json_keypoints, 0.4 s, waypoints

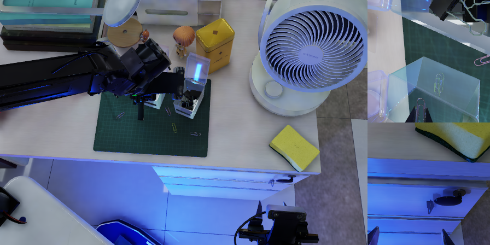R 367 -227 -13, 74 45 -50, 51 -86 -2, 53. L 437 176 66, 41 13 -90, -78 -46 -42, 6. Camera 219 -117 735, 26 23 -94, 57 -82 -5
{"right": {"points": [277.7, -280.9, 46.6, 348.2, -195.4, -12.3, 385.4, -257.9, -13.4]}, "left": {"points": [387.4, 159.8, 173.9, 426.2, 169.8, 60.0, 446.8, 181.9, 71.1]}}

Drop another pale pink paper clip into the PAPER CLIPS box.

{"right": {"points": [277.8, -280.8, 46.7, 348.2, -195.3, -12.1, 385.7, -258.1, -13.2]}, "left": {"points": [384.7, 159.8, 183.6, 417.2, 166.3, 66.4, 449.8, 185.3, 83.9]}}
